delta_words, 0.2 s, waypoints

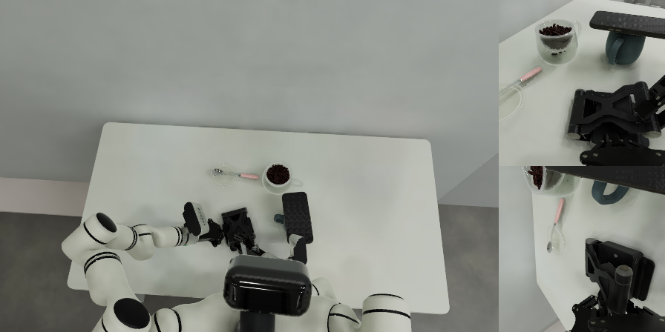R -53 1302 306, -63 55 54, 14 77 -62, 34. L -91 1335 346, 63 73 26, 38 0 -92, 0. Camera 1367, -1 92 40, 100 1 0

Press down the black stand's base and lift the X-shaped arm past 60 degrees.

R down 4 near 2 ccw 3 close 1 L left 6 down 8 near 4 tipleft 2
